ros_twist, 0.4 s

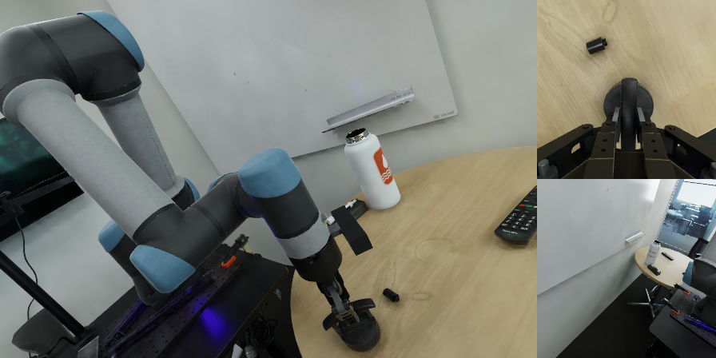R 492 143 75, -1 0 -100, 75 -66 0, 16. Camera 771 -50 455, -79 54 -31, 61 63 -48

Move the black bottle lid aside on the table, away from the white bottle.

twist: {linear: {x: 0.001, y: -0.001, z: -0.004}, angular: {x: 0.00, y: 0.00, z: 0.00}}
gripper: {position: 0.000}
